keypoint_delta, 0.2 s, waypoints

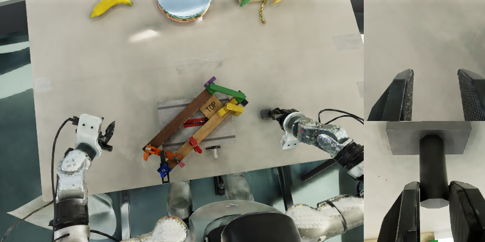R 307 776 155, -15 86 48, -99 -9 -14, 18. L -202 664 101, 23 65 73, 95 0 -30, 28. Camera 833, 0 99 16, 100 0 0

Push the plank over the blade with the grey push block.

R500502499509500502487498498 L500500500504500499496500502
